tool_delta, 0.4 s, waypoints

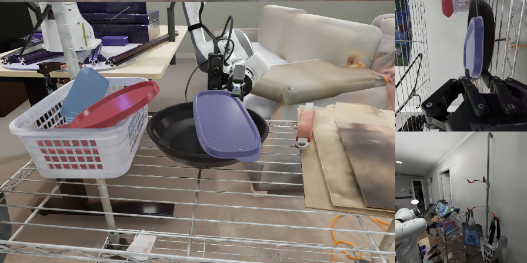R 94 239 585, -23 0 -97, -1 100 0, 30. Camera 285, 0 49 87, 100 -1 0

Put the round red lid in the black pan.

R495492439500500500500
